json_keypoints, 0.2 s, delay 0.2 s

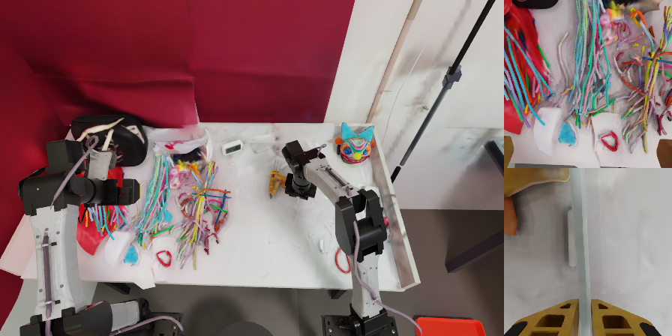R 413 -158 53, 12 -3 -99, -26 -96 0, 6. L 276 355 309, 49 -1 -87, 1 -100 2, 94. Camera -107 -26 981, 56 3 -83, 2 -100 -2
{"right": {"points": [397.9, -154.1, 171.8, 416.2, -145.5, 52.7, 409.2, -170.9, 52.8]}, "left": {"points": [217.2, 355.8, 414.0, 277.0, 297.5, 310.6, 275.4, 411.5, 308.3]}}

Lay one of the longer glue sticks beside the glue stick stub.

{"right": {"points": [397.9, -153.0, 170.2, 415.0, -147.3, 51.0, 409.1, -169.1, 51.3]}, "left": {"points": [217.2, 355.7, 414.1, 277.0, 297.5, 310.8, 275.4, 411.4, 308.5]}}
